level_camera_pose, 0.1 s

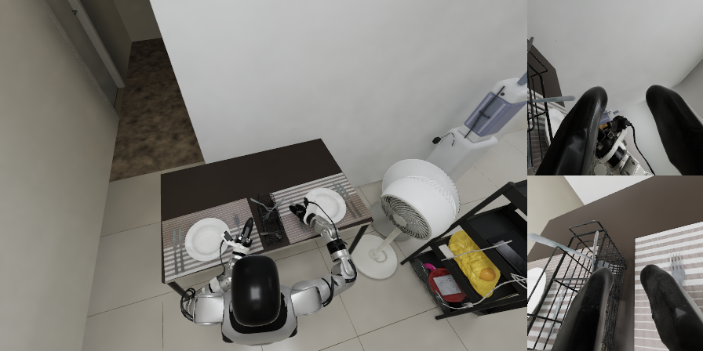R 110 899 526, -54 39 75, 83 43 37, 21. L -74 805 412, 32 -29 90, 16 -92 -36, 30. Camera 1061, -2 79 62, 100 3 0
R528725381446539575583543537021 L482701353532471590516408464030

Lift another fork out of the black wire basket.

R526723382444536574580546538022 L482701353532471590516408465031
